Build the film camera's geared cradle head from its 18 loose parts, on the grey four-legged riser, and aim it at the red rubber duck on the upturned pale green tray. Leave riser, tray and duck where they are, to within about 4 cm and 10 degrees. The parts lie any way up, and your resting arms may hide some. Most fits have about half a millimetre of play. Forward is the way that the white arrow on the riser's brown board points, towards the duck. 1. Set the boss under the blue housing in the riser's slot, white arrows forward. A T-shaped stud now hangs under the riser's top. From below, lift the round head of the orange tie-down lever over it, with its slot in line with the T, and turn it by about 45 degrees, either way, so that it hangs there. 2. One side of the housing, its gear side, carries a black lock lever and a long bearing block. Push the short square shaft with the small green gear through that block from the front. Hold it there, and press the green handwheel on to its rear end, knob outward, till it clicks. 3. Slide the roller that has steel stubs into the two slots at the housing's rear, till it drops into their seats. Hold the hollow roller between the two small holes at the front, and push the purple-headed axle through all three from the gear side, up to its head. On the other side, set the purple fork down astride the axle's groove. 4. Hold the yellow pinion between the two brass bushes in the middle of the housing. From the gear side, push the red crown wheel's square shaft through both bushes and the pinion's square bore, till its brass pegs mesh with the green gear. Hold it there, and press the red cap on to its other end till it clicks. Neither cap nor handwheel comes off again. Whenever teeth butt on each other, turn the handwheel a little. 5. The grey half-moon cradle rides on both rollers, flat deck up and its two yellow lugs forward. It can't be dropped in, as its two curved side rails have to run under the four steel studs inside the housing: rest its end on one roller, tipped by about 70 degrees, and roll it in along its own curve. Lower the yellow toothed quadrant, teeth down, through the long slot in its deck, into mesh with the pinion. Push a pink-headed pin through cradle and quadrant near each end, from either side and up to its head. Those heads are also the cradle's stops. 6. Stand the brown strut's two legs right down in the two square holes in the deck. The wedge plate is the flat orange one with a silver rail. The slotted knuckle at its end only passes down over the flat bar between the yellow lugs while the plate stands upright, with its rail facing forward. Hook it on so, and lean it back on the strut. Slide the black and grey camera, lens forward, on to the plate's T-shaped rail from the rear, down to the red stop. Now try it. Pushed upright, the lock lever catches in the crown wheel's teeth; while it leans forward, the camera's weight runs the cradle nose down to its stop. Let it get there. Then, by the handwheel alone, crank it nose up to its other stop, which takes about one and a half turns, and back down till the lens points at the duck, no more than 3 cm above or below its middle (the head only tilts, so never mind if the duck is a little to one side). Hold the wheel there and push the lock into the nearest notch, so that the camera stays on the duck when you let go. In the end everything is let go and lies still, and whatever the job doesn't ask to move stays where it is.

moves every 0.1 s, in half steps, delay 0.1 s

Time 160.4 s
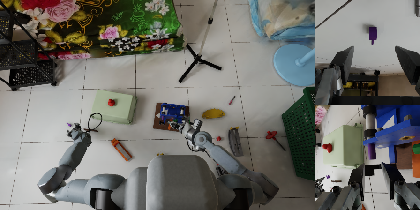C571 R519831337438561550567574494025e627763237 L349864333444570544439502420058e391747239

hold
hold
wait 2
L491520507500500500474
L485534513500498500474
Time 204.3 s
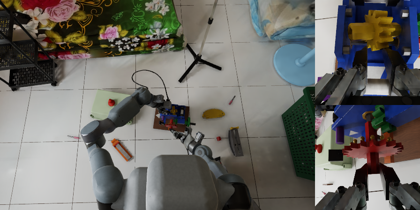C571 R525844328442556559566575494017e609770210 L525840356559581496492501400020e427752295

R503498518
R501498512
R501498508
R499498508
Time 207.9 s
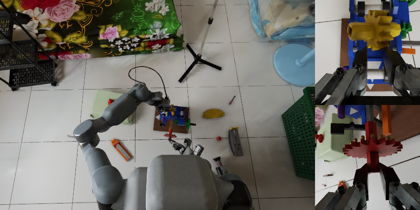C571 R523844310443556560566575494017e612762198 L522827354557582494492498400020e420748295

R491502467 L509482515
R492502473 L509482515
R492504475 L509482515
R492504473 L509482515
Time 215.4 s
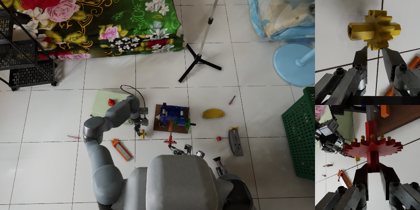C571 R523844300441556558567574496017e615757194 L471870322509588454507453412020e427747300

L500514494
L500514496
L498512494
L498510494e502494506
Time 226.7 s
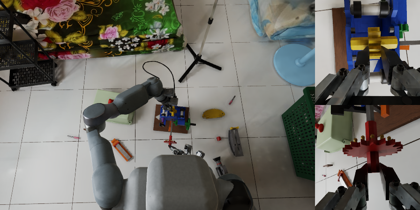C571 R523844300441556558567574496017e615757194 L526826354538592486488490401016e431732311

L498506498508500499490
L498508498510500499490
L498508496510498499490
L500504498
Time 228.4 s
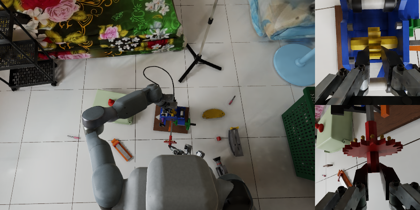C571 R523844300441556558567574496017e615757194 L527834354539592494489498401016e429735309

L498516500e506494506
L496514500
L498514500
L498510500
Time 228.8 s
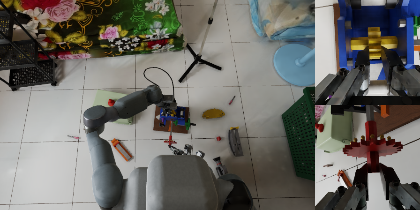C571 R523844300441556558567574496017e615757194 L526837354539592494488498401016e430735310

L498510500
L500510500
L500510498
L498506500
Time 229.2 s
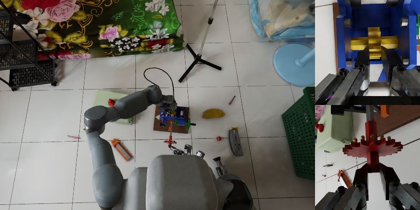C571 R523844300441556558567574496017e615757194 L526838354539592494489498401016e431735310

hold
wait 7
R500500498500500506490
R500500498501500514490
R504504502501500508490
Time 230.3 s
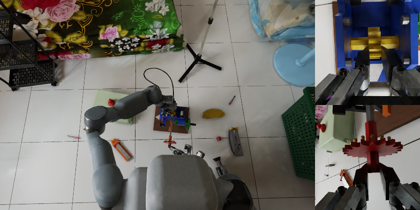C571 R522843300437552558562578497017e615757194 L526839354539592494489498401016e431735310

R508506505
R503498508
R501498510
R501498512
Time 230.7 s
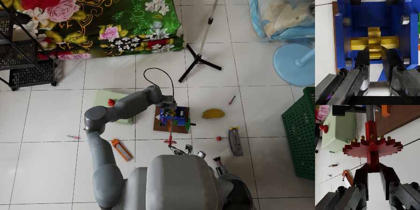C571 R523844301437552558562578497017e615757195 L526839354539592494489498401016e431735310

R503500512
R503500512
R501500512
R501498514
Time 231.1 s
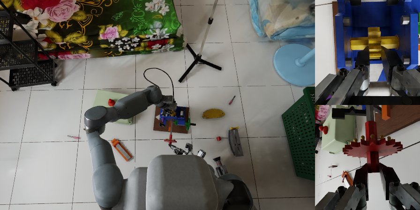C571 R523844303437552558562578497017e615758196 L526839354539592494489498401016e431735310

R501498514
R501498514
R501500514
R501498514
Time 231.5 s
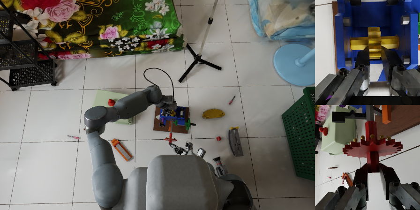C571 R523844305437552558562578497017e615759197 L526839354539592494489498401016e431735310

R501498514
R501498508
R500498504
R500498504
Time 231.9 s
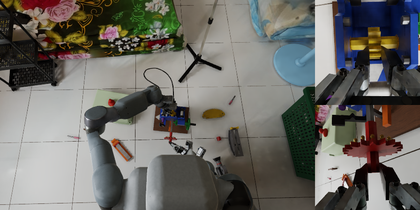C571 R524844306437552558562578497017e615760198 L526839354539592494489498401016e431735310

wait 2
R501498512
R502498520
R502500526
R502500528
R504498530
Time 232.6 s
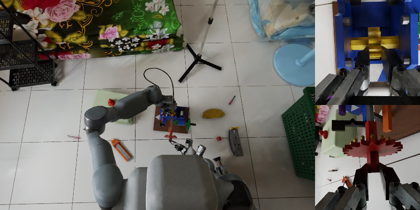C571 R524844310437552558562578497017e614761200 L526839354539592494489498401016e431735310

R504498530
R505496535
R509494543
R512492549
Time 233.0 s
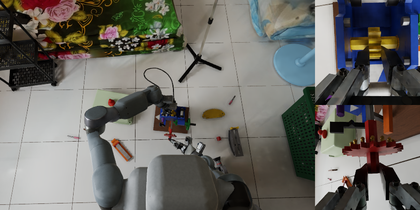C571 R523845312436553555562579496017e614764203 L527839354539592494489499401016e431735310

R516490555504506498490
R520486554506506498490 L498502496
R524486556508506497490 L498502494
R526484558508508497490 L498502494
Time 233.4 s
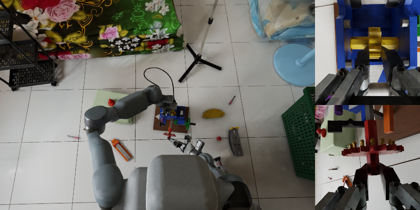C571 R522846313435554553561579496017e613765205 L527839355539592495489499401016e431735310

R525484562508508497490 L499502492
R527482564508508499490 L499504490
R527482564510508499490 L499504488
R517492535504504498490 L501504490
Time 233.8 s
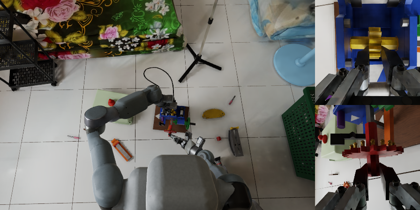C571 R524844321436553556562579496017e613766207 L526839355539592495489499401016e431735310

R505498514 L503502490
R505498510 L503502490
R504498506 L503502490
R504498506 L503502490
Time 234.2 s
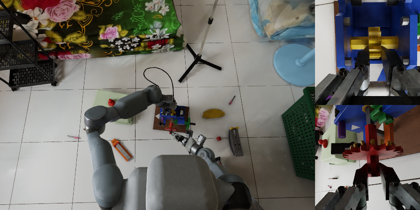C571 R525844324437552557562578496017e613767208 L526839355539592495489499401016e431735310

R504500506 L503502490
R504500506 L503502490
R504498504 L503502490
R504498504 L503502490
R504500504 L503502490
R504500504 L503502490
R504498504 L503502490
R504498504 L503502490
R504500504 L503502490
R504500504 L503502492
R504498504 L500500494
R504498504 L500500498
R504500504 L500500498500500500514
R504500504 L500500498500500500507
R504498502
R504498502
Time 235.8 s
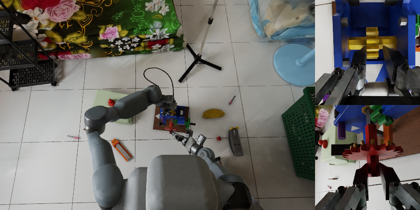C571 R525844324437553557562578496017e612767209 L526839354539592494489499401023e431735310

R504498504 L500500504
R504498504 L500500504
R504498502
R504498502
R504498502
R504498504
R504498502
R502498502
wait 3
R501498508 L498496502
R501498512 L496492502
R501498514 L492482503
R499500512 L490472503
R499500510 L490464503
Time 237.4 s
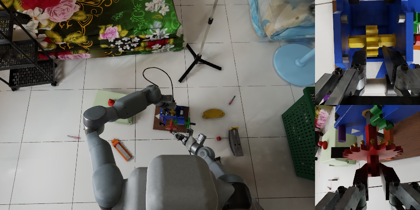C571 R525844326437553557562578496017e612768210 L524837354539592495489499401023e429734310

R497500508 L492464503
R498500504 L495468510
L495472510
R498500502 L497478508
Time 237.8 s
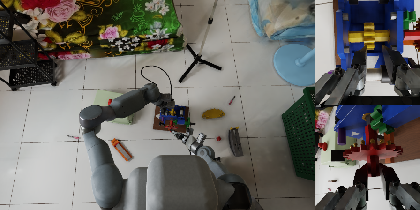C571 R525844327437553558562578496017e612768210 L522832354539592494489498401023e427731310

L497478508e493476508
L495478508e493474508
L491480511
L493482510
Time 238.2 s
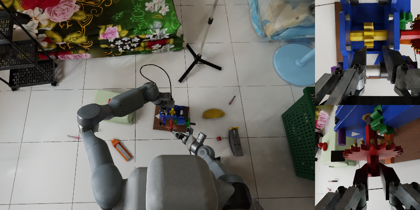C571 R525844327437553558562578496017e612768210 L521829354539592494489498401023e425728310

L498486506
L500490506
L502492506
L502494506
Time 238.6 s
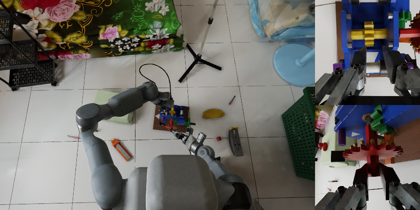C571 R525844327437553558562578496017e612769210 L521828354539592494489498401023e425728310

L502494506
L502494504
L502494504
L502496504
L502496504
L502496504
L500496504
L500496504
L502496504
L502496504
L500496504
L500496504
L502496504
L502498504
R500500506500502502490 L500498502
R499500512 L502496502
R503500516 L502496502
R505498518 L500498504
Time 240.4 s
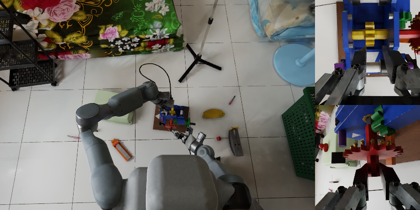C571 R525844328437552558561579496017e611769211 L521828355539592494489498401023e425727310

R505498518 L500498504
R505498512 L500498504
R503498510 L500498504
R503498512 L500498504
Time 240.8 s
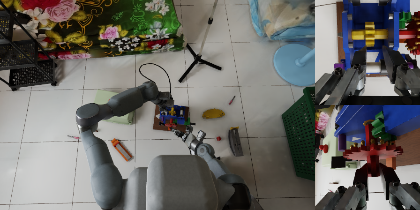C571 R525844330437552558561579496017e611770213 L521828355539592494489498401023e425727310

R503498510
R504498506
R504498504
R504498504
R504498504
R504498504
R502500504
R502500504
R502500504
R502500502
R502500502
R502498502
R502498502
R502500502
R502500502
hold
R500500500
R500500500500500500514
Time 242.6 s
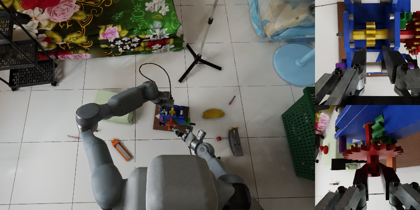C571 R525844331437552558561579496017e611770213 L521828355539592495489499401023e425727310

R500500500500500500513
R500500500500500500511
R498504494
R498504494
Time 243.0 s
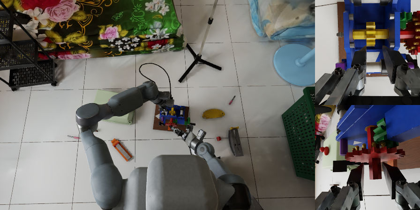C571 R525843332437552558561579496028e611770213 L521828355539592495489499401023e425727310

R498504494
R498504494
R498504494
R498504494
R498504494
R500504496
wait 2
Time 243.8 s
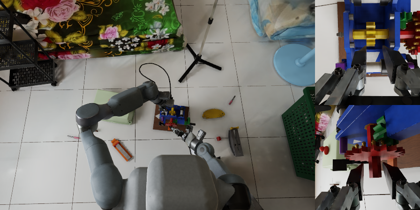C571 R525843331437552558561579496029e611770213 L521828355539592495489499401023e425727310

hold
R502500496
R506498494
R513490489
R519484487
R526478480
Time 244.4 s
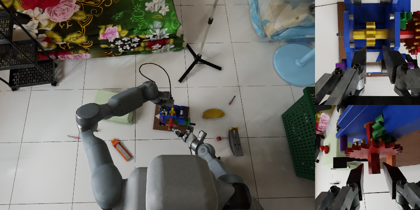C571 R527842329437552558561579495029e613768211 L521828355539592495489499401023e425727310

R532474474
R541458467507498490529e550450474
R547446464513494483529e560438471
R511442493529482468520
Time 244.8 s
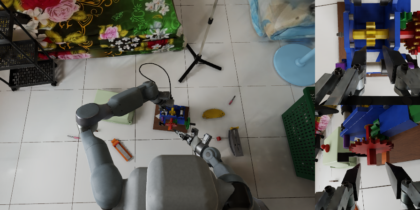C571 R534836324439553559565576498044e619762208 L521828355539592495489499401023e425727310

R478444524540476453506
R451440534544468455500
R446442530545464457500
R452454520543460457500
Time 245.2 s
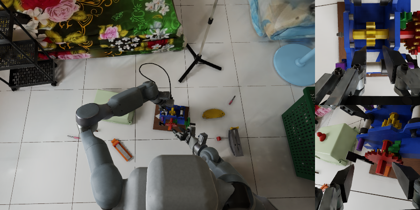C571 R530826327445555563583547531057e625759212 L521828355539592495489499401023e425727310

R453460508541456461500
R462470499539452463500
R467480489537450463500
R477492482537448463500
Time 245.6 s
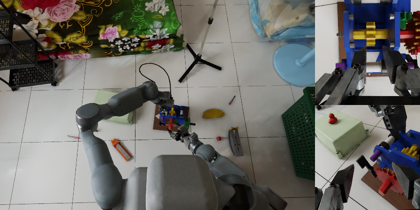C571 R522819328441553561575508566057e631757223 L521828355539592495489499401023e425727310

R486500477535446465500
R500516472531444466500
R512526471529442466500
R532538470527442466500
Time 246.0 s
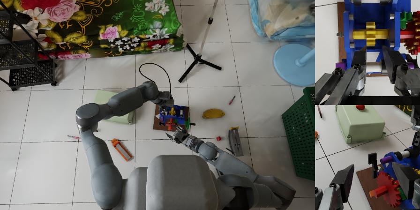C571 R520820323432556548540473588057e639750234 L521828355539592495489499401023e425727310

R542542471527440466500
R562552475525440466500
R572556478523440466500
R594562483521442464500
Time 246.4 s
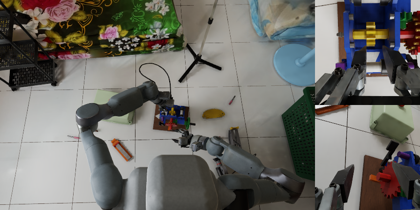C571 R528829315429565527489452587057e645741242 L521828355539592495489499401023e425727310

R601560486519442465500
R615560495517442465500
R620558499517444465500
R628552508515448465500
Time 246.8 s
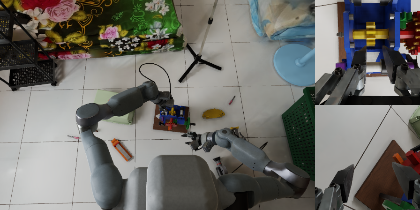C571 R548841311440579507442450564057e647736247 L521828355539592495489499401023e425727310

R630546508513450465500
R631538516513454465500
R631532516513456467500
R629526520510458469500
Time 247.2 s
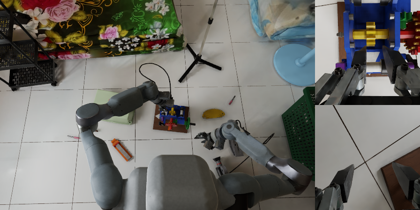C571 R573851311461592497412464532057e648733251 L521828355539592495489499401023e425727310

R629522522511460467500
R628516528511460467500
R628512528511458467500e510448547
R609516539511462467500
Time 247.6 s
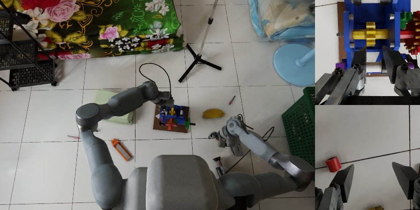C571 R599856315485599496401485499057e649729255 L521828355539592495489499401023e425727310

R587520543508468469500
R536530529505482484500
R509536515502496496500
R502524504
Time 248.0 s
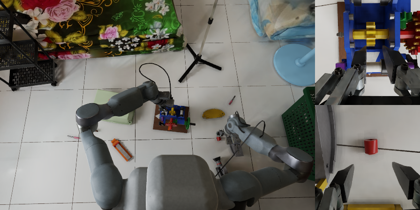C571 R612861322502600500402502481057e648726263 L521828355539592495489499401023e425727310

R504508500e497496512
Re499492510
R504498502
R502498504
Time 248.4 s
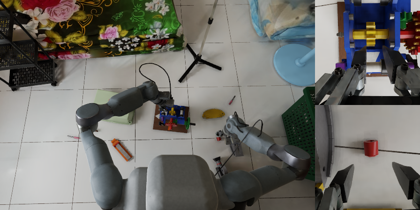C571 R612863321502600500402502481057e647727265 L521828355539592495489499401023e425727310

R502498502
R502498504
R502498504
R502498504
R502498502
R502498502
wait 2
R502520496500498500487
R503538492500498500487
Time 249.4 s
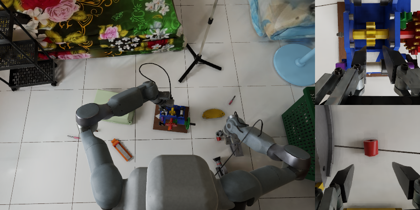C571 R612864322502600500402502481055e647727265 L521828355539592495489499401023e425727310

R501544484498498498490
R503528486
R503522492e494496524
R502524498e492494527
